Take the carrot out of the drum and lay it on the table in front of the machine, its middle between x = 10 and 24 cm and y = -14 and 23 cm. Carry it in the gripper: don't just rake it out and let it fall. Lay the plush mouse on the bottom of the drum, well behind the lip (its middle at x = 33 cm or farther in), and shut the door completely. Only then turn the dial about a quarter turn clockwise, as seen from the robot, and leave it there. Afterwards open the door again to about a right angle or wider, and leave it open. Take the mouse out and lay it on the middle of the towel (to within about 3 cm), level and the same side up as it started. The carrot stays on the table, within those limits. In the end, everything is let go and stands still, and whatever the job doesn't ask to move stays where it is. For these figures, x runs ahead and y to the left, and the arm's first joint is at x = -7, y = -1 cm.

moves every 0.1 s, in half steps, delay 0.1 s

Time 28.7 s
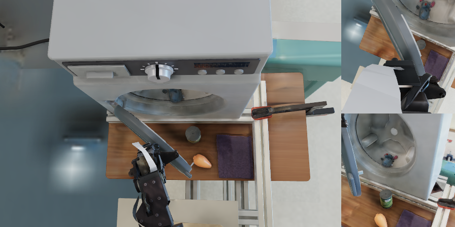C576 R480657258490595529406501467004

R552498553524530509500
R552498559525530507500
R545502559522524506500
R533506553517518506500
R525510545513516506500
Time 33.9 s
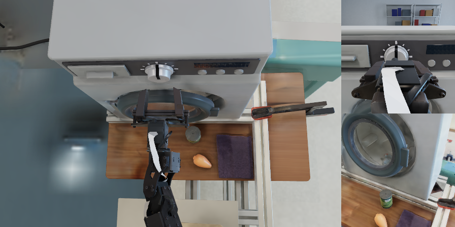C576 R486628285504502600400499504047

R500496509
R499496502
R498496499
hold
R498496499
hold
R496498505502498501500
R492498512502496501500
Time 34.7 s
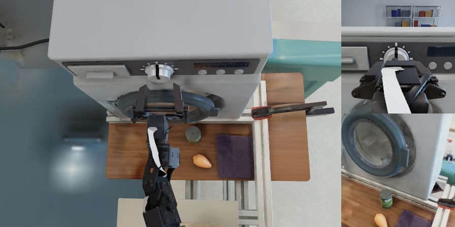C576 R486627286505501600400499505047

R494502517
R499502517
R501502516
R499502511
R501504512
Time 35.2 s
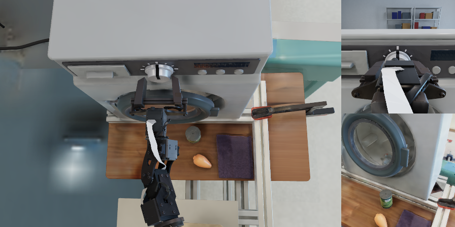C576 R485627289504499600400499504047

R500502515
R500504513
R501502507498498499486
R501502503498498499486
R500502500499500502491
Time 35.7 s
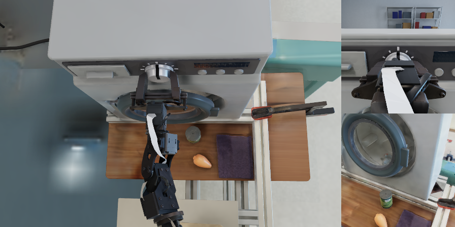C576 R485627292504500600400499504041

R500500500500500500492
R500502500500500500492
R500500500499500502492
R502500501500500529490
R500500500502498558490
R500500500501500582490
R500500500502500596490
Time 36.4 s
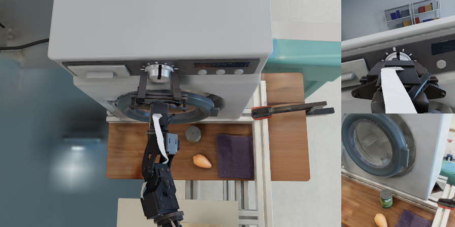C576 R485627292503500600405470503041

R500500500502500600490
R502500501502500600490
R502500501503500598490
R502502501501500593490
R502502501500500575490
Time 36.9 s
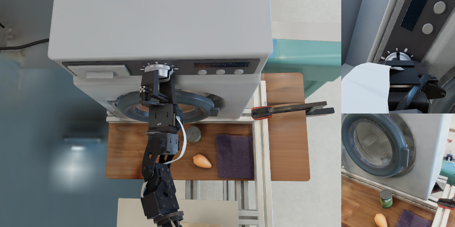C576 R484627292503500600466406501041

R502502501502500563490
R502502501501500536490
R502502501498500508490
hold
hold
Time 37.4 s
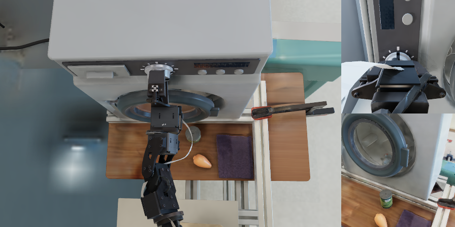C576 R484627292503500600503400500041

R502502501498500499514
R500502500500500500508
R500500500500500500506
R502504501
hold
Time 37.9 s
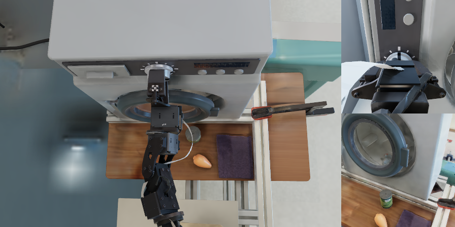C576 R484626292503499600503400499046

hold
R501504470501498494500
R502506439501496487500
R511520443504496478500
R518528456505494471500
R525538474504498469500
R529538485505504469500
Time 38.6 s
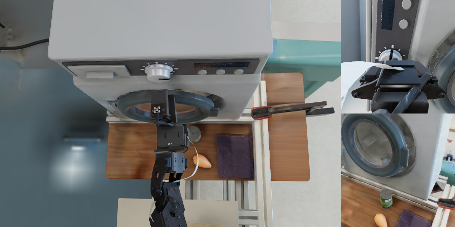C576 R486632283499499600484401499047

R528540491507504470500
R526538492511502472500
R527538495511500472500
R525538494511498472500
R526546497512494470500
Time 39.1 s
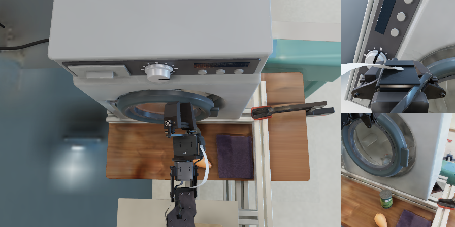C576 R493640281498489599459410489047

R526546497512490470500
R528548497508488468500
R529548496507486470500
R530548496505486471500
R530550496501488470500
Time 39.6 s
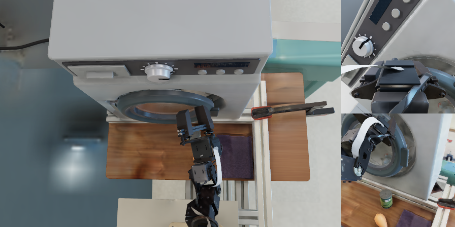C576 R498650281481481596436428473047

R529548496502486468500
R525546494504484469500
R526544497504486469500
R526544497504486469500
R523540498505484469500
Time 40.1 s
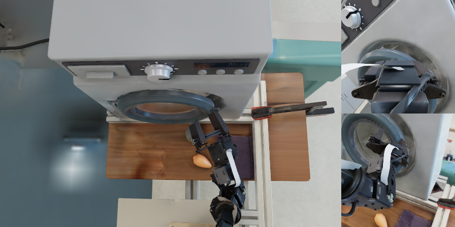C576 R504663279463489592422449463047

R524540500505484469500
R522540501506482468500
R520538500506482468500
R514536502507484470500
R509530504507486475500
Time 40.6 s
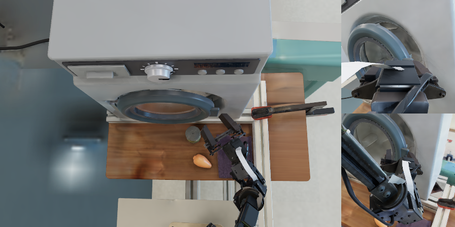C576 R510673279448498586417475449047

R505524504507486481500
R498514508505488485500
R492510507503490488500
R491508509506492487500
R487510509505490489500
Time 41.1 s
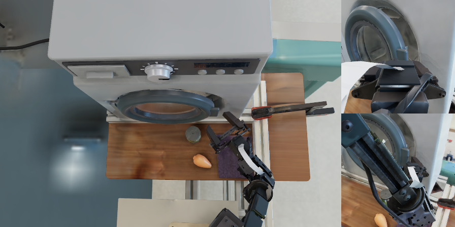C576 R512678281443503582418490443047

R487510509503490488500
R487510509503490488500
R486506507502492492500
R488502503502494496500
R488498501501494498500
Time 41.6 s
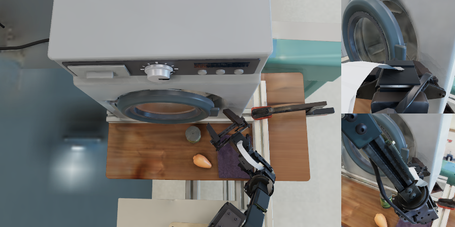C576 R512680283441505581419497441047

R491498500501494498500
R489500499501494498500
R489498499503494499500
R491498500
R494500499
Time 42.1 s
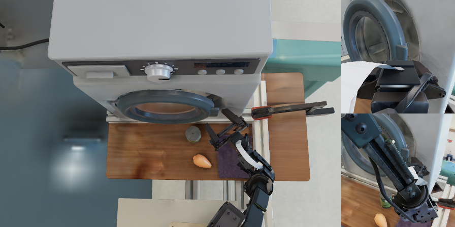C576 R511680283440506580420497440047

hold
hold
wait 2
R493500515
R483500527500502500500
R480498528
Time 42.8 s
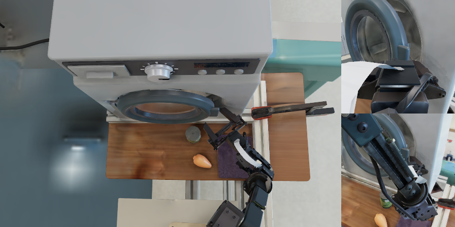C576 R509680284438506579421498438047

R483500523498502504500
R486500498498492504500
R488500474499480502500
R492500450498476499500
R492500432496474500500
